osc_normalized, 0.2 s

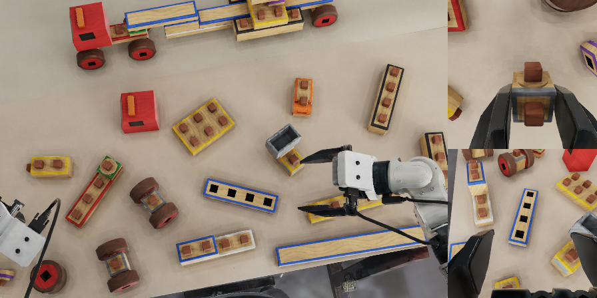R 270 -133 107, 13 85 -50, 99 -12 6, 69. L 253 340 57, 1 -3 -100, -76 65 -2, 31. Camera 70 17 929, 31 -3 -95, -10 -100 0

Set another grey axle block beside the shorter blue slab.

[0.000, 0.000, 0.000, 0.000, 0.000, 0.000, -0.74, -0.002, 0.006, -0.003, 0.004, 0.012, 0.008, 1.00]
